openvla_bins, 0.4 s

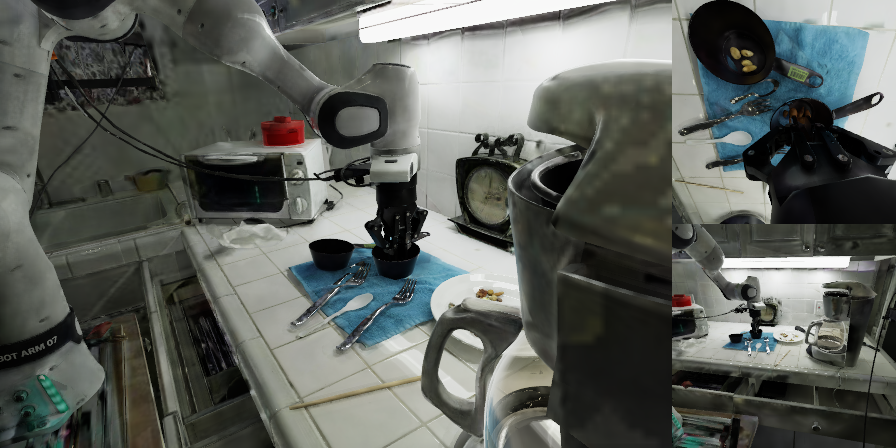R 120 63 754, 8 93 36, 86 -25 45, 20. Camera 374, -7 -93 -36

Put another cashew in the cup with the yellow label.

128 128 128 128 128 128 59
